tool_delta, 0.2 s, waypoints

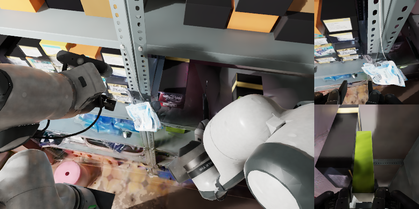R 348 735 345, 83 0 56, 0 -100 0, 37. L -155 500 318, 18 84 51, 94 0 -34, 41. Camera 1200, 0 86 51, 100 0 0

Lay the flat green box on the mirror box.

R502497502499500500463 L500500500500500500501
